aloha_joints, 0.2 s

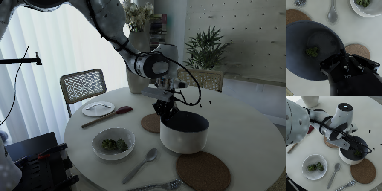R joints -8 33 1 -105 -5 136 -18, 628 -83 73, -5 -4 -100, -25 97 -3, 5. Camera 173 -576 487, 52 76 -39, 82 -57 -1
[-0.134, 0.581, 0.017, -1.838, -0.087, 2.382, -0.321, 0.06]

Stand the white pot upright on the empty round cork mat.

[-0.132, 0.540, 0.012, -1.840, -0.095, 2.354, -0.322, 0.00]
